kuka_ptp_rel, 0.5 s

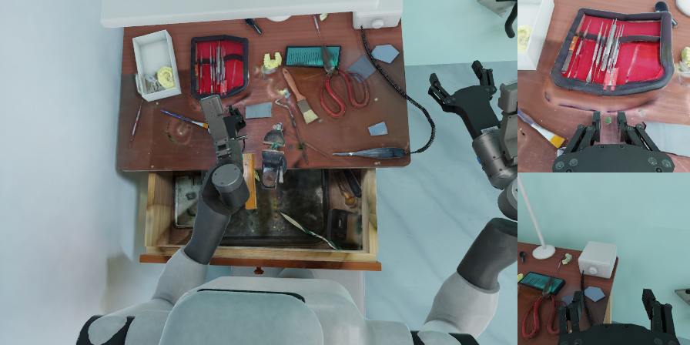R joints -6 18 30 -124 12 47 39, 467 -328 225, 93 26 -25, 27 -96 -1, 72. L joints 3 7 28 -110 -33 36 54, 471 154 25, 81 20 -56, 24 -97 0, 21. Camera 170 -70 973, 15 14 -98, 2 -99 -14

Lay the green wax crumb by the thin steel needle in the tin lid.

L: PTP_REL {A1 -0.37, A2 0.08, A3 0.02, A4 1.06, A5 -0.04, A6 -0.65, A7 -0.34}
L: GRIP(21.2)
